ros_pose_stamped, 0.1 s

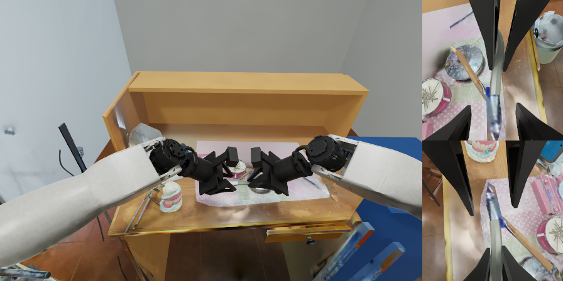R 550 -56 121, 22 67 -71, 97 -10 21, 11. L 553 4 120, 18 -75 -63, -98 -6 -21, 43. Base. Camera 155 61 577, 79 0 -61, 0 -100 0
right_pose: {position: {x: 0.5499, y: -0.0557, z: 0.1209}, orientation: {x: -0.660, y: -0.647, z: -0.341, w: 0.174}}
right_gripper: {position: 0.0113}
left_pose: {position: {x: 0.5529, y: 0.0038, z: 0.1201}, orientation: {x: 0.626, y: -0.651, z: 0.369, w: 0.219}}
left_gripper: {position: 0.0433}
base: {forward: 0.0000, left: 0.0000, turn_left: 0.000}

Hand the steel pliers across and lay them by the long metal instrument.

right_pose: {position: {x: 0.5506, y: -0.0558, z: 0.1212}, orientation: {x: -0.660, y: -0.647, z: -0.342, w: 0.173}}
right_gripper: {position: 0.0000}
left_pose: {position: {x: 0.5531, y: 0.0037, z: 0.1194}, orientation: {x: 0.625, y: -0.652, z: 0.369, w: 0.219}}
left_gripper: {position: 0.0000}
base: {forward: -0.0002, left: 0.0000, turn_left: -0.001}
